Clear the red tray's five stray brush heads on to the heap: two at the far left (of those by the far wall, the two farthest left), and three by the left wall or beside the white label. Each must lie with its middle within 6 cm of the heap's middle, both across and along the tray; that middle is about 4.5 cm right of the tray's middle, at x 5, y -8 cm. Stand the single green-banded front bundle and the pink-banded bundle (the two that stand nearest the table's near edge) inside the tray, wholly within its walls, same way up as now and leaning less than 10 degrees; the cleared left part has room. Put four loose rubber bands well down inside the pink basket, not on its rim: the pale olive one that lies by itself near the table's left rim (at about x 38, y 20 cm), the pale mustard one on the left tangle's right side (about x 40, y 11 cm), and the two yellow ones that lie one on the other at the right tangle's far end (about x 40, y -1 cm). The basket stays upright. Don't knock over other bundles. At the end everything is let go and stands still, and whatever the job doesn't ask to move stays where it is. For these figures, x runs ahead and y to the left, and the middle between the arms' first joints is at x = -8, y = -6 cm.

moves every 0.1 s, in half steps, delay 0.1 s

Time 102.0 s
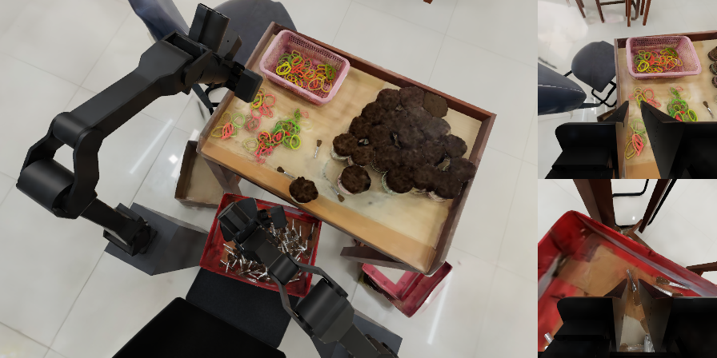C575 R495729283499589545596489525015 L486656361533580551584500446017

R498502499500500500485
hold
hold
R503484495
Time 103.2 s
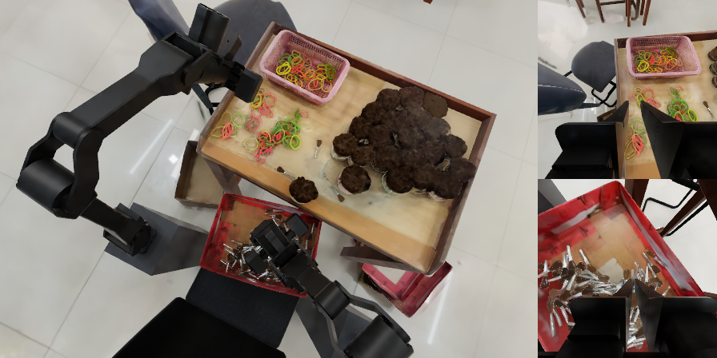C575 R509719266476590537570490570002 L486656361533580551584500446017

R509524489500490500498
R501514498
R500504500
hold
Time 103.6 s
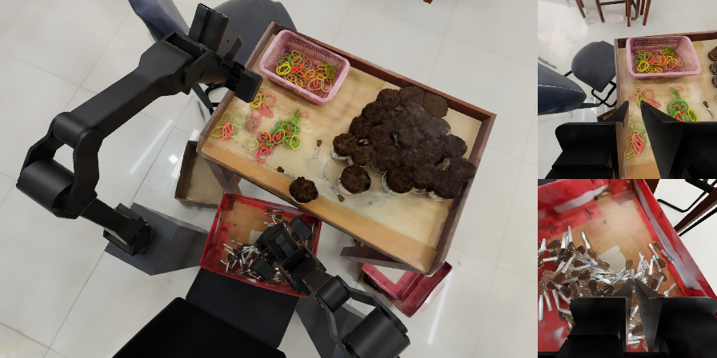C575 R511722264474590536567490574002 L486656361533580551584500446017

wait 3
R500498500502500501514
R500500500500500500514
R503484495500500500513
R506466494
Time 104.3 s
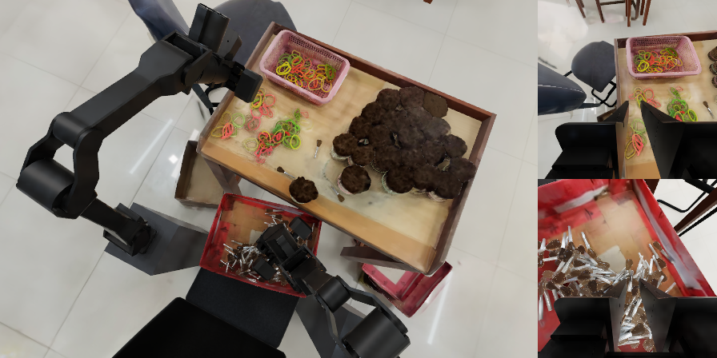C575 R511721264474590536567490574017 L486656361533580551584500446017

R505446491500486496500
R504436489499474490500
R494458499500452484500
R487488506500436477500
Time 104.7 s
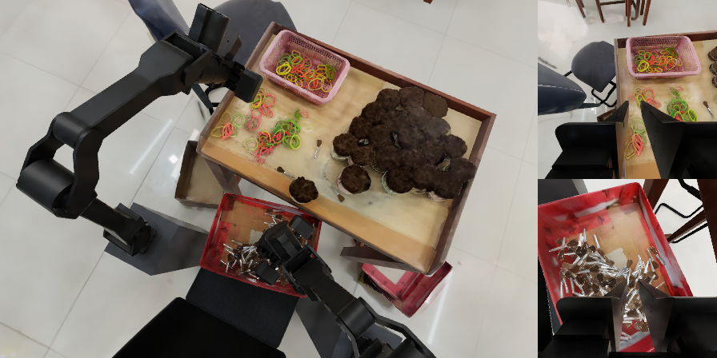C575 R511711263473591531553487584016 L486656361533580551584500446017

R482508510500424472495
R480514511500422472495
R481516512500420472500
R480516511499420469500
